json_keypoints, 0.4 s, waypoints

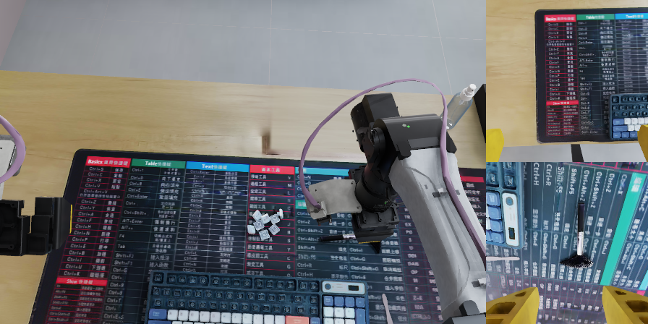R 358 -186 156, -2 0 -100, 99 16 -2, 44. L 271 291 313, 47 -2 -88, 0 -100 2, 94. Camera 75 0 852, 47 2 -88, 6 -100 1
{"right": {"points": [360.7, -186.1, 275.7, 326.3, -191.1, 156.4, 389.8, -181.0, 155.0]}, "left": {"points": [213.9, 292.7, 419.1, 270.8, 233.4, 314.6, 270.5, 347.7, 312.1]}}

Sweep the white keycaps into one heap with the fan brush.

{"right": {"points": [358.7, -186.9, 283.7, 325.8, -191.2, 163.9, 389.9, -181.0, 163.5]}, "left": {"points": [213.8, 292.7, 419.1, 270.6, 233.3, 314.7, 270.4, 347.6, 312.2]}}
